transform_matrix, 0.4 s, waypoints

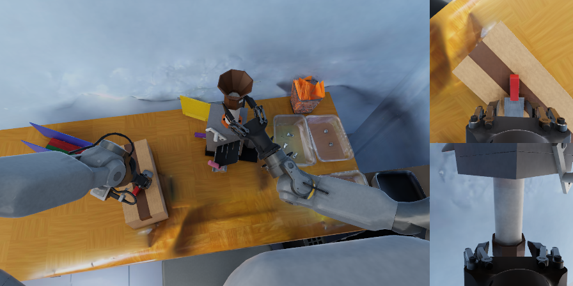R 579 -83 289, 85 44 30, -46 89 1, 70. L 427 222 116, 17 -10 -98, 54 84 0, 49. Camera 103 34 990, 44 -6 -90, -13 -99 0
right matrix: 0.259 -0.462 0.848 0.579 0.143 0.887 0.439 -0.083 -0.955 0.008 0.295 0.289; gripper: 0.070
left matrix: -0.826 0.538 0.169 0.427 0.528 0.843 -0.104 0.222 -0.199 0.003 -0.980 0.116; gripper: 0.049

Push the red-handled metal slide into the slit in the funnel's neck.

right matrix: 0.260 -0.462 0.848 0.579 0.143 0.887 0.439 -0.083 -0.955 0.007 0.296 0.289; gripper: 0.072
left matrix: -0.827 0.537 0.167 0.426 0.527 0.844 -0.103 0.225 -0.196 0.003 -0.981 0.116; gripper: 0.043
